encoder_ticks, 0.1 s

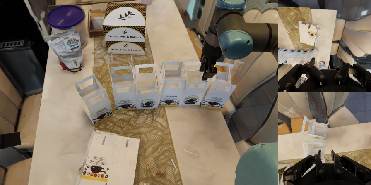R joints 78 -71 79 -99 -90 -92, 641 -288 259, 0 0 -100, -99 16 0, 42. L joints 72 -126 111 -104 -83 -15, 376 343 436, 48 -1 -88, 1 100 -1, 88. Camera 130 50 902, 58 -9 -81, -15 -99 0
2933,1242,2948,924,1028,1002,42,2869,613,3316,868,1107,1875,88

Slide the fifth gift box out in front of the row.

2939,1258,2936,919,1021,988,42,2869,613,3316,868,1107,1875,88
